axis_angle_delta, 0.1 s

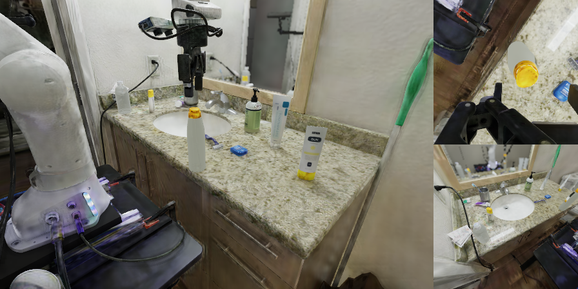R 310 -114 237, 0 0 -100, 86 50 0, 76. Camera -85 -583 379, 65 62 -44, 70 -72 2

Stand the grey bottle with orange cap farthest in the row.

position: -0.2 -0.3 -3.1; rotation: 0.38 -0.90 -0.20 0.1; gripper: 7.6
